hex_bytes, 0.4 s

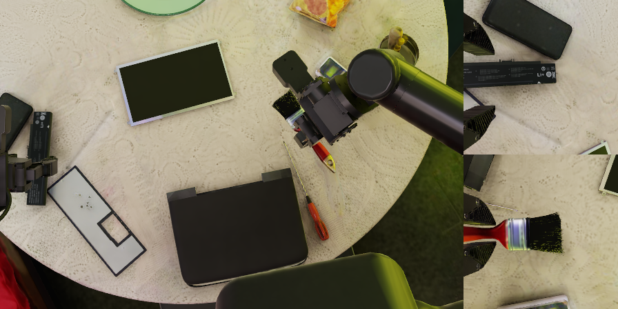R 158 1152 216, 0 100 0, 82 0 58, 20. L -398 1147 161, 2 95 30, 100 -1 -6, 66. Camera 1223, 0 99 15, 100 0 0

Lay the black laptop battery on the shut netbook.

7AE7907A8800800800FFF7F17E085A81080A7E75FE
